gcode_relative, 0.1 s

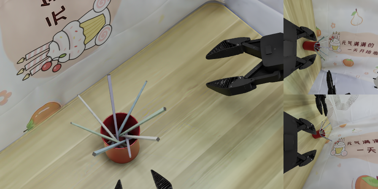R 348 -207 218, 71 58 -41, 59 -80 -12, 70. L 316 59 186, 83 -54 -13, -54 -84 7, 60. Camera 166 218 949, 30 -35 -89, -76 -65 0

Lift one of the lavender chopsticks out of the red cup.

T1 G91 G1 X-0.1 Y0.3 Z-0.5
T2 G91 G1 X0.0 Y-0.7 Z0.6 A0.0 B0.0 C0.0 S60.1
